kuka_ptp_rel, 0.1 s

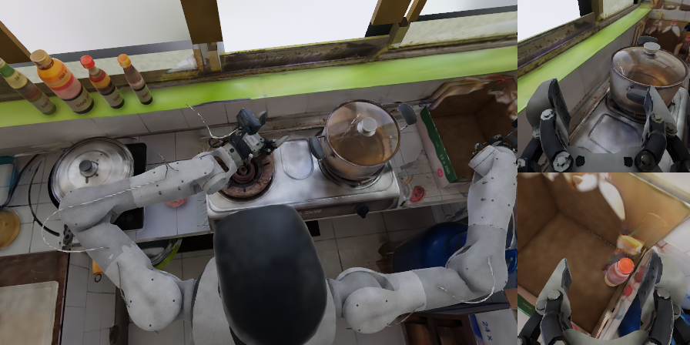R joints 37 -10 -40 -61 0 29 31, 471 -822 238, 52 -69 -50, -77 -64 8, 77. L joints -5 -44 6 -118 -4 18 6, 471 -48 386, 60 -80 0, -80 -60 0, 88. Camera -8 -5 1207, 38 1 -93, -1 -100 -2

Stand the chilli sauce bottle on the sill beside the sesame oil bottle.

R: PTP_REL {A1 0.17, A2 0.17, A3 -0.59, A4 0.36, A5 0.41, A6 0.37, A7 -0.41}
R: GRIP(77.4)
L: GRIP(88.4)
